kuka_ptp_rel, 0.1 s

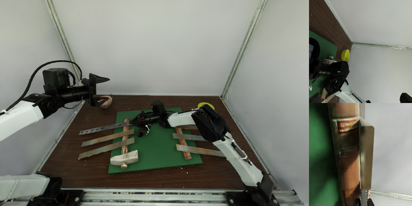R joints 45 148 105 25 -48 -104, 365 139 76, -8 97 -22, -2 22 97, 5. L joints -14 66 58 -9 30 -81, 341 226 327, 68 -69 -25, 18 -18 97, 88. Camera -167 7 665, 77 0 -63, 1 -100 1

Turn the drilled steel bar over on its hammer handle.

R: PTP_REL {A1 -0.09, A2 -0.15, A3 -0.26, A4 -0.20, A5 0.01, A6 -0.03}
R: GRIP(44.8)
